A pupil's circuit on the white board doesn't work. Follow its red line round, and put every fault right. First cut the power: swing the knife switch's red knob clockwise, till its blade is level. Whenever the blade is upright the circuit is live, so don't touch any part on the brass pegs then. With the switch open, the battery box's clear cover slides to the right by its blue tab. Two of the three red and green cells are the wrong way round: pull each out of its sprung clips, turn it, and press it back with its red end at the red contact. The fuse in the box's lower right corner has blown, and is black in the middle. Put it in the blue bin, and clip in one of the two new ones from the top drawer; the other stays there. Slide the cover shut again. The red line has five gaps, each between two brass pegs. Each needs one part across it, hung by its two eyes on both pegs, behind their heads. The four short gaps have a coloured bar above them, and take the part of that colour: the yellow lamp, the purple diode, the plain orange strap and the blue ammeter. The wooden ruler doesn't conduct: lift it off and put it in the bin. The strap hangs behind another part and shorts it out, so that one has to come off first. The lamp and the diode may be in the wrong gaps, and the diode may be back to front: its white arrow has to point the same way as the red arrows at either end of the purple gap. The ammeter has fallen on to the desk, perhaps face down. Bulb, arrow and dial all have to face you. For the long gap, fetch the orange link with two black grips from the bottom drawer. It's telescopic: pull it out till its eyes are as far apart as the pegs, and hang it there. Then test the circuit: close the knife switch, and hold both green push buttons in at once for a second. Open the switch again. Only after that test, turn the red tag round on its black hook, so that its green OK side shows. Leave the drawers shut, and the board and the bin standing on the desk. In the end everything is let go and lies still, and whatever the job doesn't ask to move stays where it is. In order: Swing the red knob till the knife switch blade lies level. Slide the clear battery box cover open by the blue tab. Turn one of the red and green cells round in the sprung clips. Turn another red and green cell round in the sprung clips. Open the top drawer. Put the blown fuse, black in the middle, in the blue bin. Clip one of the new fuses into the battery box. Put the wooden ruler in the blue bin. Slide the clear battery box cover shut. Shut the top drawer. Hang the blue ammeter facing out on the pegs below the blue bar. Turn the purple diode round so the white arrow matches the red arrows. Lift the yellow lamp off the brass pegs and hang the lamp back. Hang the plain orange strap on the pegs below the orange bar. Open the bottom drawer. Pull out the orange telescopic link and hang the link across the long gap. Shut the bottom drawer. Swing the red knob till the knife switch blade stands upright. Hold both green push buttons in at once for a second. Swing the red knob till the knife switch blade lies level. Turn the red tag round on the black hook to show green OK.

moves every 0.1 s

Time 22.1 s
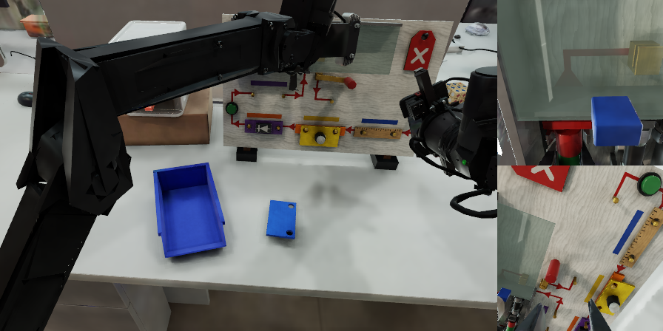C542 R562560359499527596546585476030 L515549398505526597495597474015

hold
L501500500500500500514
L501500500500500500507
hold
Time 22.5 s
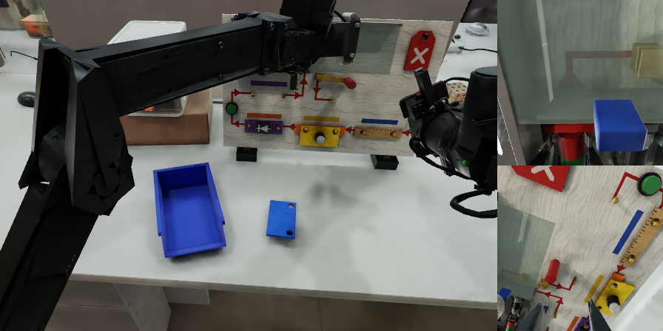C542 R562560359499527596546585476030 L515549399505525597496597475023

hold
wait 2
L499502499
L499500490
L498497480
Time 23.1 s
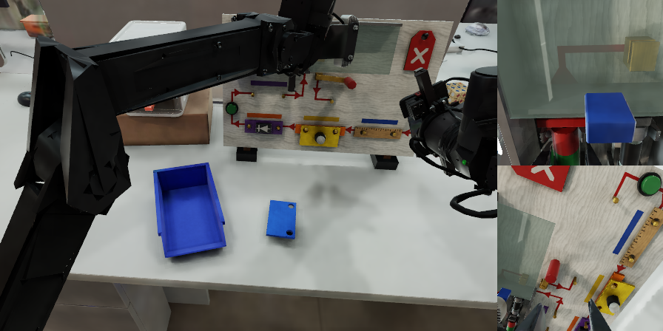C542 R562560359499527596546585476030 L514550397504526596495596474022

L489498474
L480502474501501498500
L473507485
L473508494502501498500
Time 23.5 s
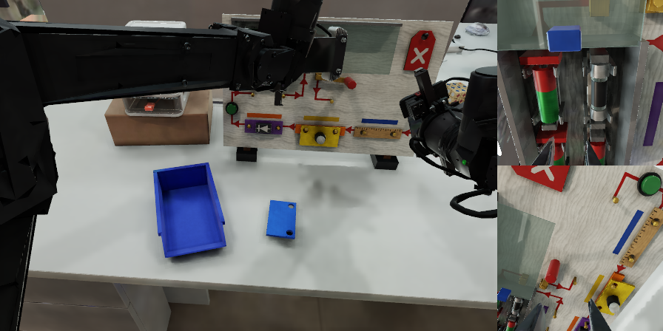C542 R562560359499527596546585476030 L508552389505527596495596474022

L478507498
L484506497
L492502497
L495502501
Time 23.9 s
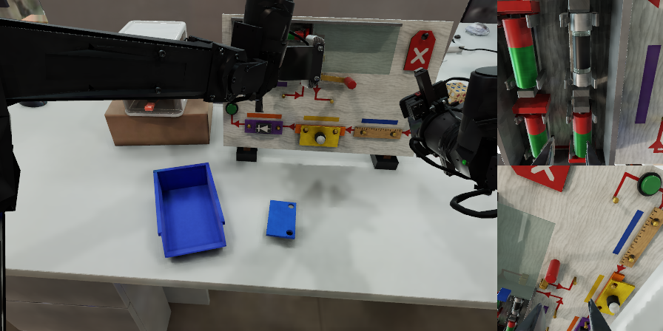C542 R562560359499527596546585476030 L500555389505526596495597474022

L495503504
L495503505500502499500
L495504504
L496505504
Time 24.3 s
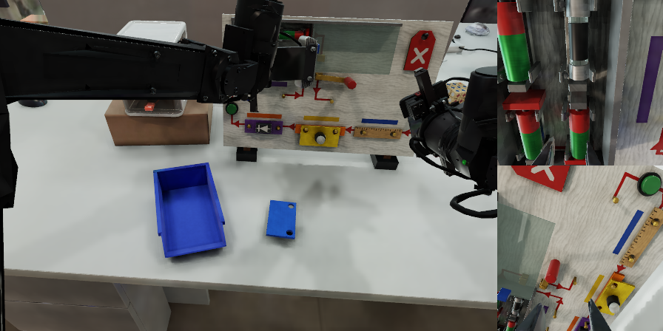C542 R562560359499527596546585476030 L498556391506526596496597474022

L497504504
L498504504
L499505502
L501505501
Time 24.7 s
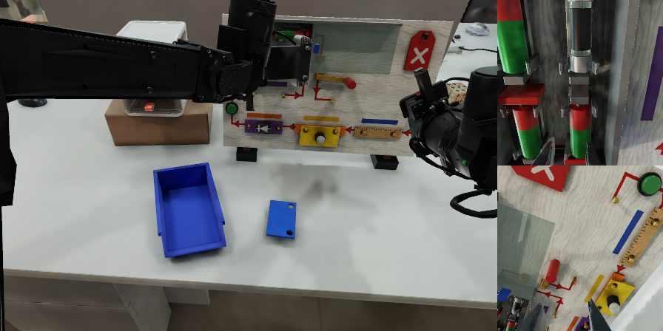C542 R562560359499527596546585476030 L496556393507525597497597475022

L502504500
L502504500
L502504500
L502504500
L502503500
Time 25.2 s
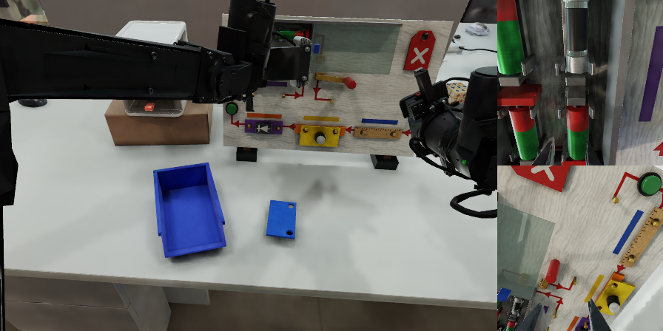C542 R562560359499527596546585476030 L496557393507525596496597475022

L501502500
hold
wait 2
L501502503
L501504506
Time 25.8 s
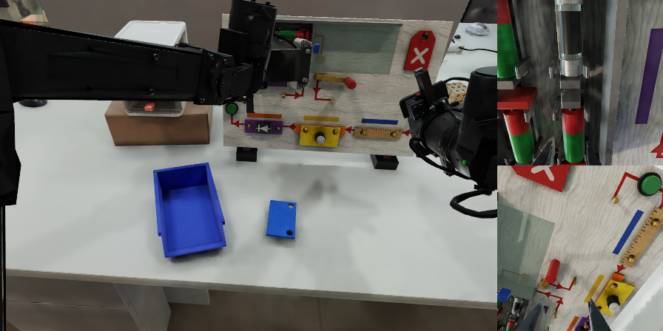C542 R562560359499527596546585476030 L497558393507526596496597474022

L500503507
L499499507
L499497508
L499498509
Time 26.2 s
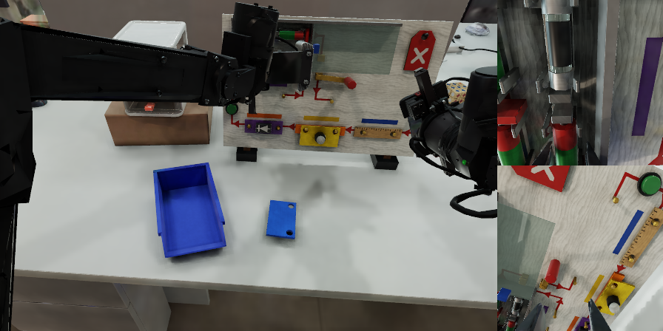C542 R562560359499527596546585476030 L498560395508526596496597474022

L499499509
L499498506
L499498503
L498498501500500500486
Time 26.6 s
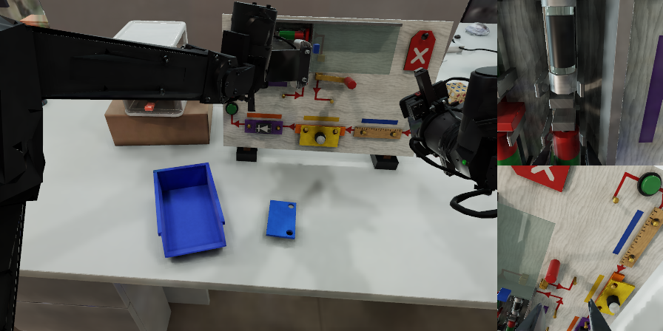C542 R562560359499527596546585476030 L497559397507525596496597475019

L499498501500500500486
L499500500499500501492
L498500500499500501493
L498500500500500500493
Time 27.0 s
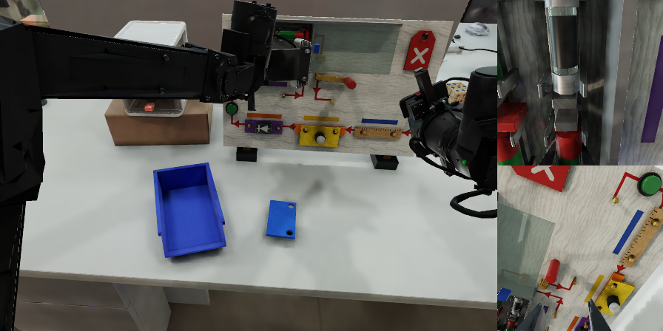C542 R562560359499527596546585476030 L497559397507526596496597475015

hold
hold
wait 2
L500499494
L499498489
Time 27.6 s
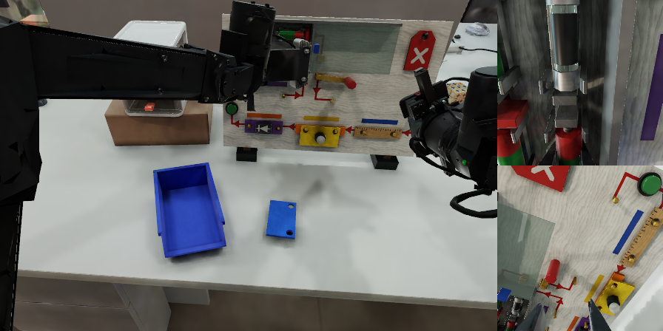C542 R562560359499527596546585476030 L497559397508525596496597475015

L499497486
L499497486
L499496488
L499494490
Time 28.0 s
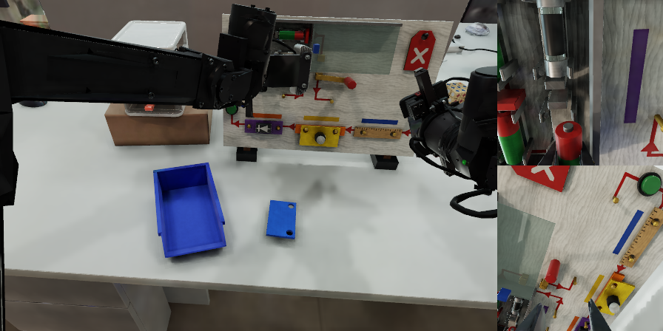C542 R562560359499527596546585476030 L497559392508527596494596473015

L499492491
L499493495
L499494498500493477490
L499495499498488455490
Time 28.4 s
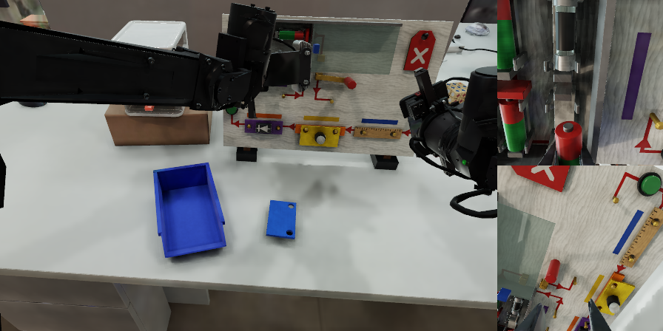C542 R562560359499527596546585476030 L497559390508527596510596472015

L499495500498484442490
L500494500498484438490
L499493500498483437490
L499493500498483437490
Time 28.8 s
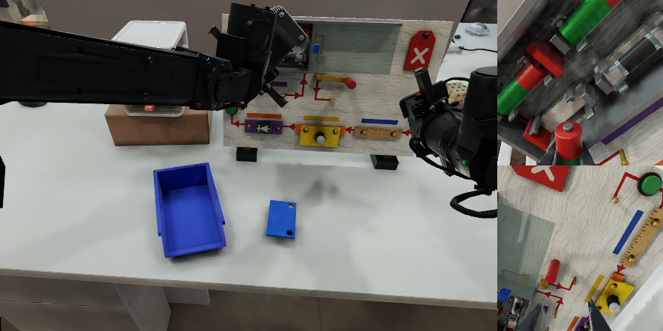C542 R562560359499527596546585476030 L499559390508528596575561476015

L499493500498484437490
L499493501498483437490
L500494501498484437490
L499494501498484437490
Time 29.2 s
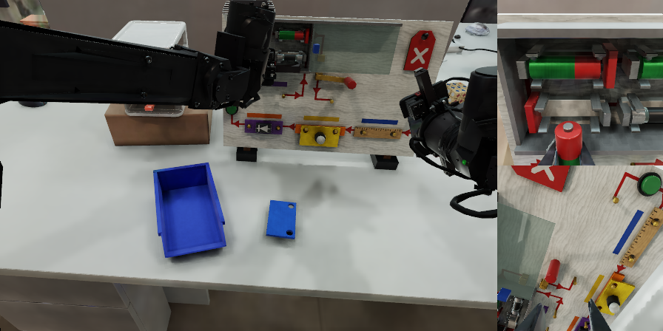C542 R562560359499527596546585476030 L500558390509528595599491494015

L499494500498484437490
L500494500498484437490
L500493500499484437490
L500494501499484437490
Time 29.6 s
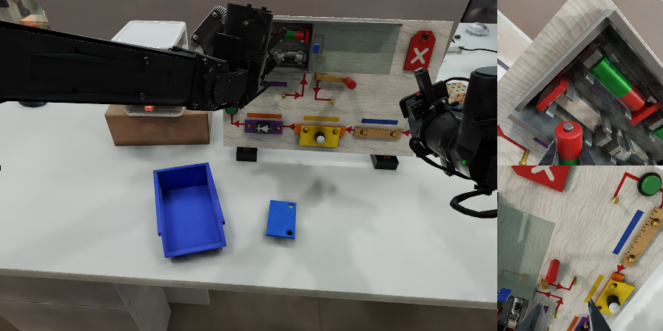C542 R562560359499527596546585476030 L500557390510528596565426515015

L500493501498484437490
L500493501498484437490
L499495502500484460490
L499496504501485483490
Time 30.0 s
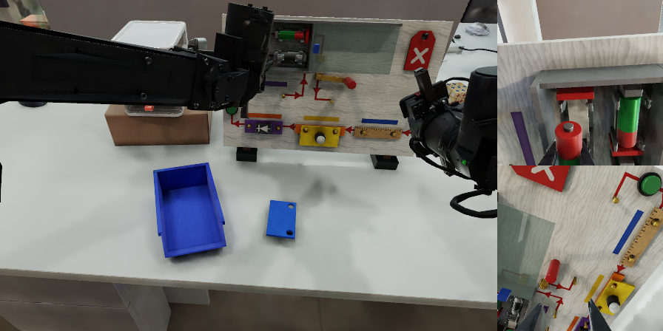C542 R562560359499527596546585476030 L499554391507526596507404526015

L499499505501485498490
L498503505500486502490
L497502504500490502490
L497499502501495501490
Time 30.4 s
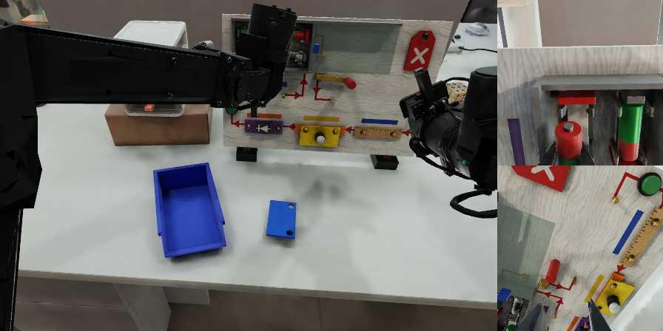C542 R562560359499527596546585476030 L499555393494526596505404526015

L498498501
L499498501
L499498500
L499498500
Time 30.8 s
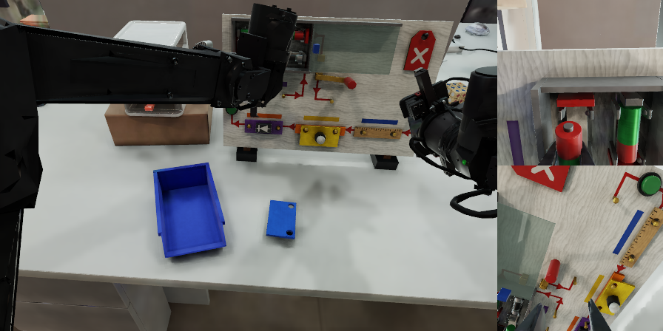C542 R562560359499527596546585476030 L498555393493526596504404526015

hold
hold
hold
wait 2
L499500503
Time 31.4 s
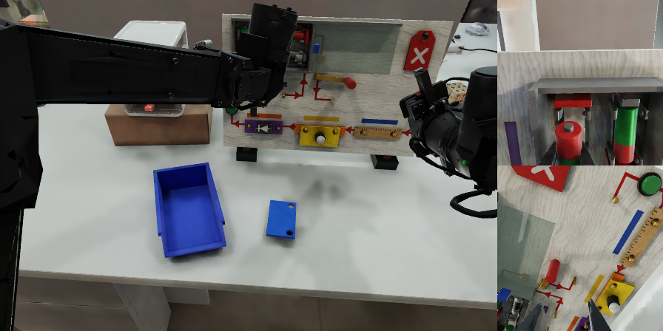C542 R562560359499527596546585476030 L498555393492525596504403525015

L498501506
L500500507
L503500506
L502500507
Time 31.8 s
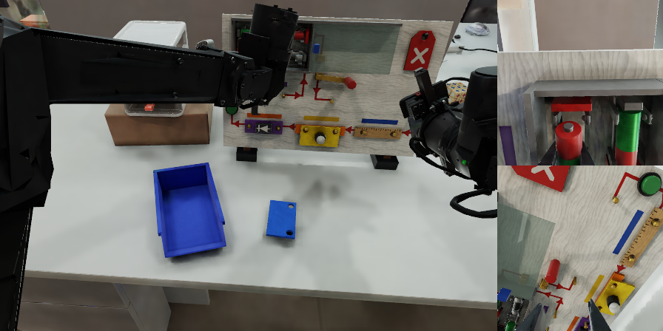C542 R562560359499527596546585476030 L499555395492525597504403525015

L501501508
L500502506
L501502505499507498490
L501501506499512497490
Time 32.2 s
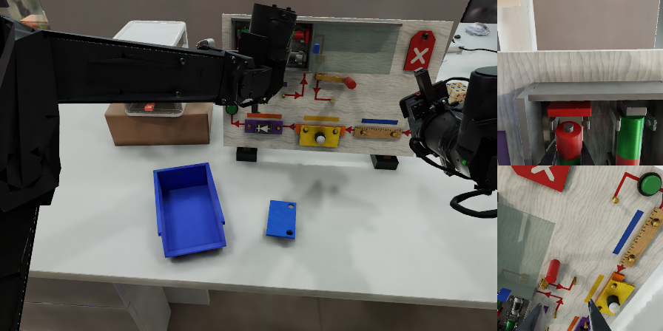C542 R562560359499527596546585476030 L499555397495525597504403525015

L502501506499515497490
L503501504499515497490
L503500502500510498490
L502500501500505499490
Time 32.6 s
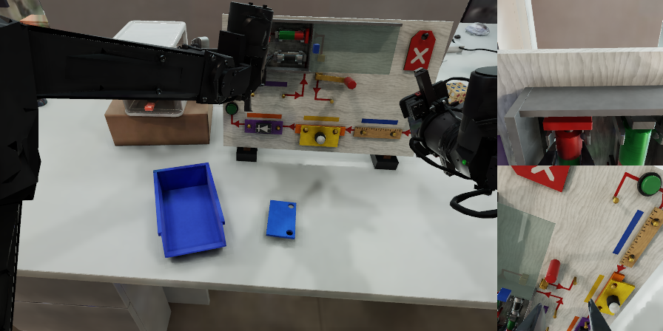C542 R562560359499527596546585476030 L499556398508525596504403525015

L502500500
L502500500
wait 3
L502500500
R488498508500501503489 L502500500500503499514
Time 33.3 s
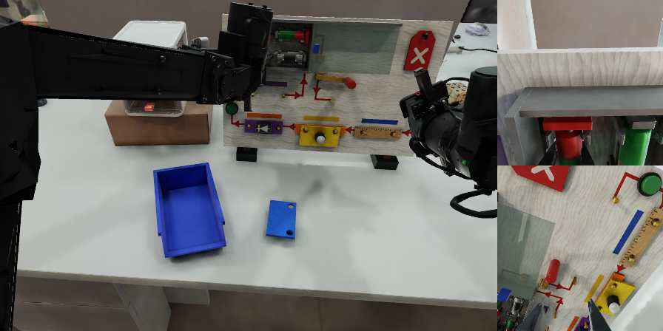C542 R561559359500527596546586476027 L499556398509525596504403525017

R475496516500503507489 L502500500500503499507
R471496518500504509494
R473497518500505510500 L498498491
R473496519500506510500 L498495483
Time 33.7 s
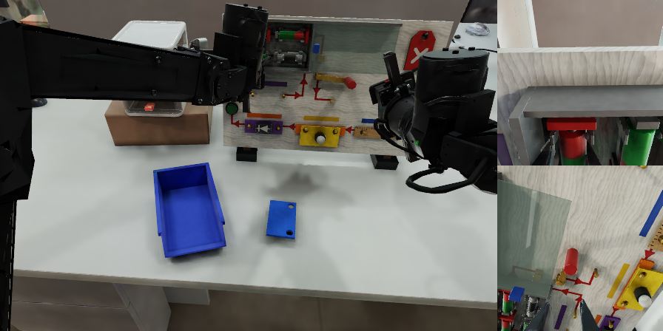C542 R551558366501526596536590475020 L499556397512526596504403525022

R473497517500505509500 L498494480
R473498517500505509500 L488495481500500504512
R472499518499505510500 L475497483500500508512
R474499517499505509500 L473496485500501509507
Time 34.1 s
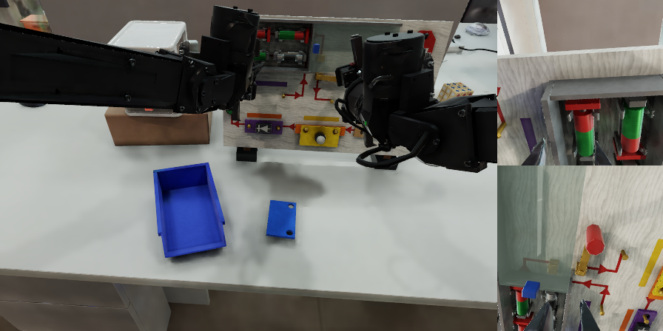C542 R540556374502525597524594475020 L494555390511527596511404526033

R474499517499505509500 L469498490501502510500
R473499518499505509500 L466501492500503512500
R473499517499505509500 L466503493500504512500
R473500516499505509500 L465502493500504513500
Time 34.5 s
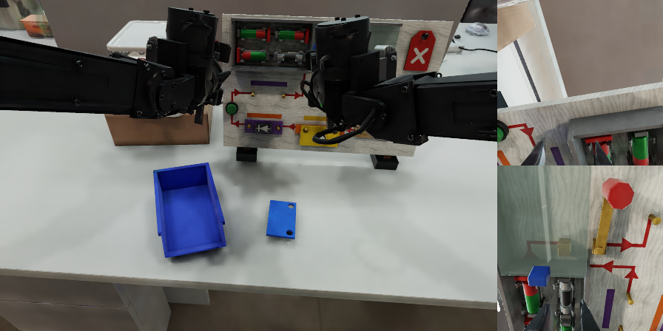C542 R529554381505525597511596475020 L481557387511529595525407526033

R473500517499505509500 L465502493500504513500
R473500517499505509500 L466502493500504513500
R480503522499504507500 L481500496502507524500
R486506527499504505500 L494499499503511536500
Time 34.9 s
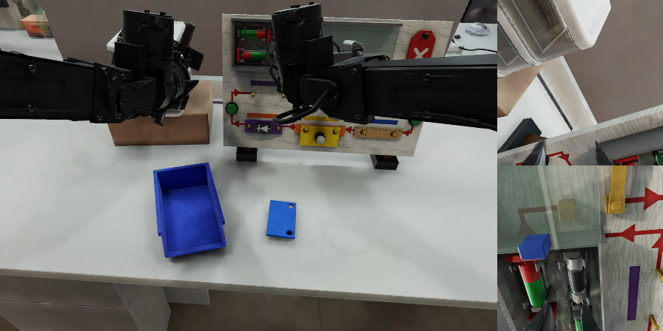C542 R519553388506524597501597475020 L470558385510531595542413524033

R494507518499502503500 L502498499503513543500
R500506507 L501498499503513545500
R502501501 L500498500503513545500
L499498500503513545500
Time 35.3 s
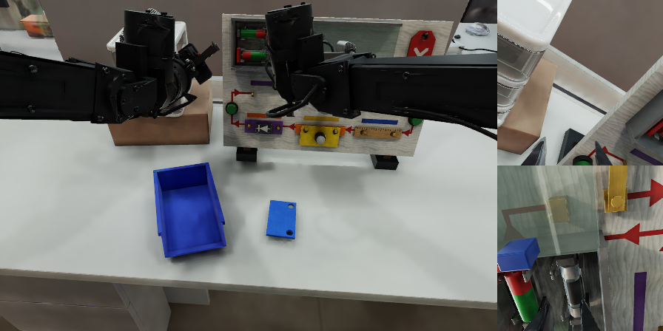C542 R518555393507525597498597475020 L471560384510531594588453507033

L485500497502510534500
L470501494501507523500
L468502494500503514500
L469502495500503512500
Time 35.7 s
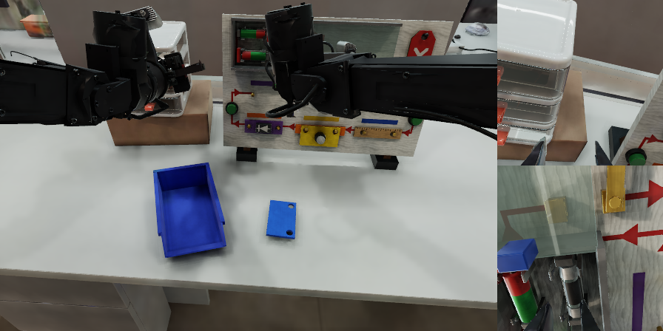C542 R519555393508525596498597475020 L461561383509533594598479498033

L469504493500505513500
L471503494500504511500
L472502496500504511500
L476501497500504510500
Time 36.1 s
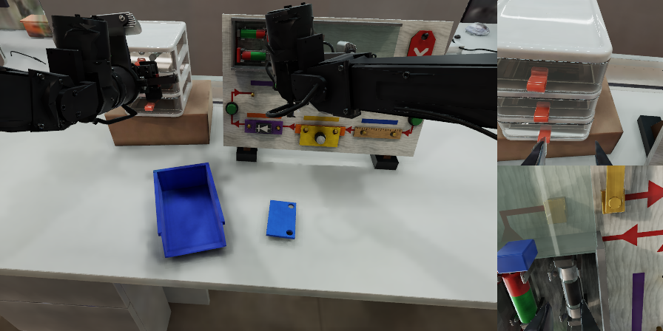C542 R519555393507526596498597475020 L450562381509534594600493493033

L478503498499504509500
L481503498499503507500
L490503498499502504500
L497502503
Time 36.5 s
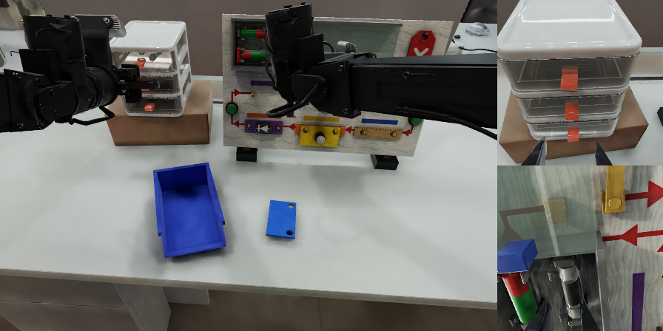C542 R519555393507526596498597475020 L443563381509535593600500491033

L500501508
L500500511500500501500
L499500510
L499500509
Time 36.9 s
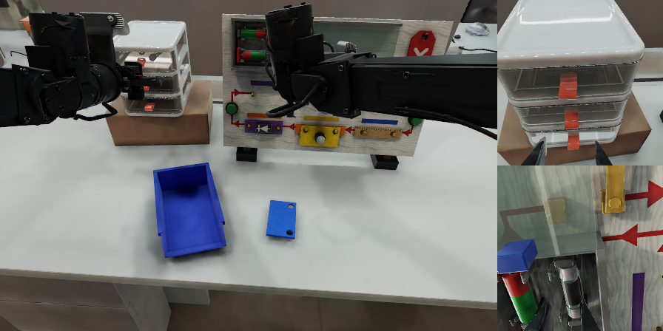C542 R519555393507526596498597475020 L443563384509535593599502490033

L499500509
L499500509
L499500506
L500501503
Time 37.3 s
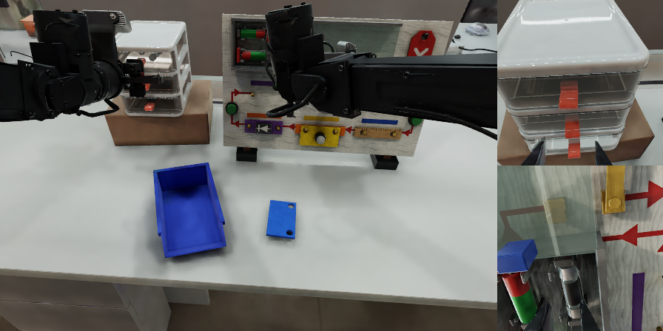C542 R519555393507526596498597475020 L443563386509535593599502490033

L500501502
hold
hold
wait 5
R500502506 L500499512500497500500
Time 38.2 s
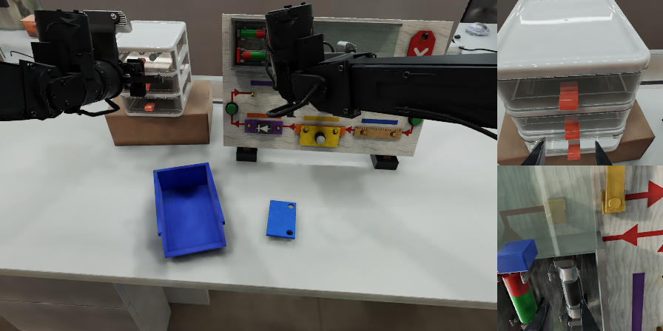C542 R518555393507525596498597475020 L443563387509535593600502490033

R500504512 L500499524500494500500
R499506514 L498500526500494500500
R501507513 L499501522499496500500
R500504508 L499500512500498500475
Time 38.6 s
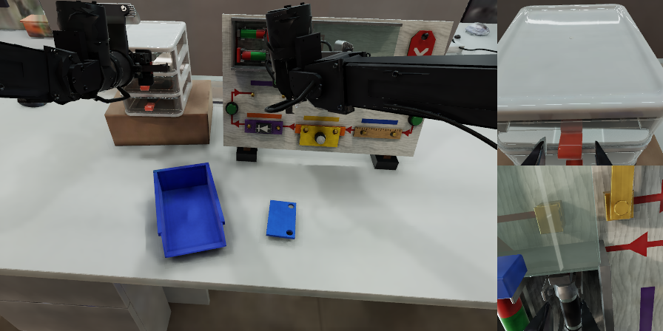C542 R519556398508525596497597475020 L443563396504535594600502495028

R500502503 L499501504500499500475
R498501500 L499500500500499500486
L499500500500499500493
L499500500500499500493
R499502500 L499500500500499500493
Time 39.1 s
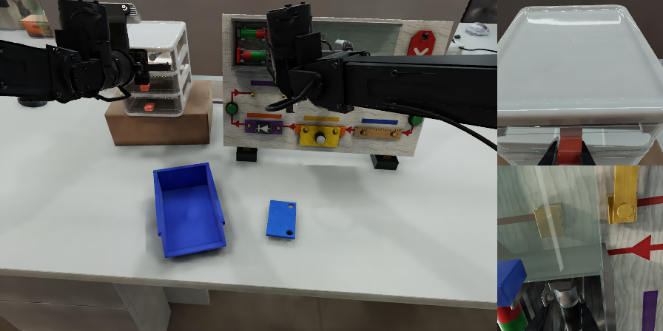C542 R519556398508525596497597475020 L443563397504535594600502495016

R499502500499500499486
R499501500499500499486
R499500499500500499494
R500500500500500500495
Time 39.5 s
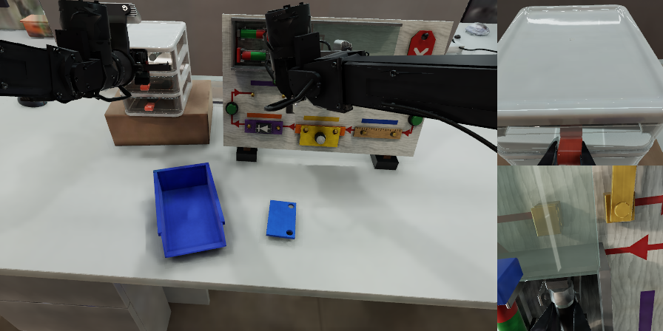C542 R519557398508526596498597474012 L443563397503535594600502496016

R500500500500500500495
hold
L499500494
L499501488
L499501475
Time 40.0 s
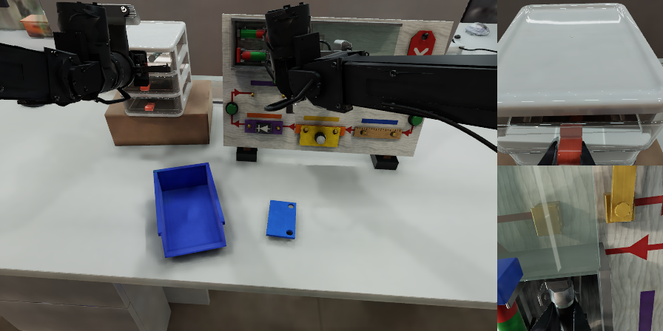C542 R519557398508526596498597474012 L443563394503535594600502496016

L500501465
L500501461
L500501461
L499501475
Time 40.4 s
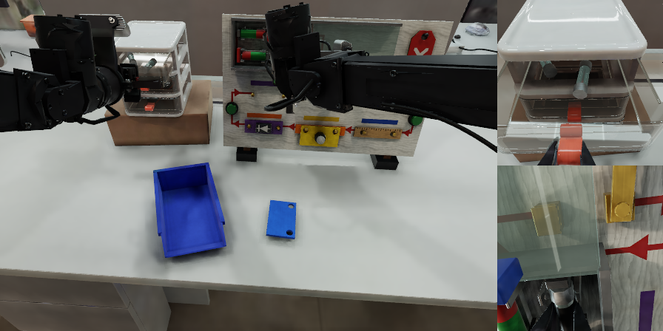C542 R519557398508526596498597474012 L443563380503535594600502496016

L499501478
L500502476
L500502475
L500501485
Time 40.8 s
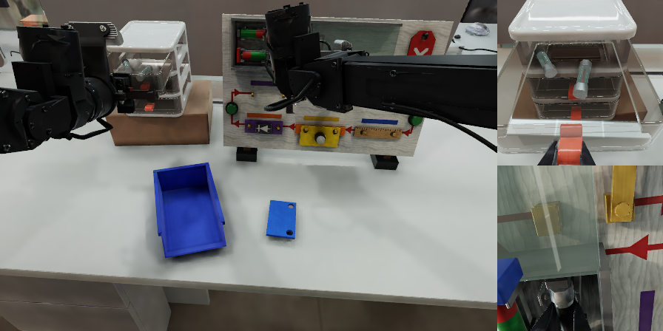C542 R519557398508526596498597474012 L443563373503535594600502496016

L500501488
L500502487
L500502486
L500501489
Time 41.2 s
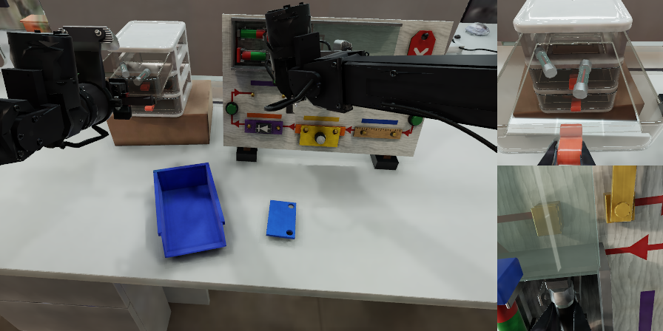C542 R519557398508526596498597474012 L443563368503535594600502496016

L500502490
L499502491
L499501491
L500502491
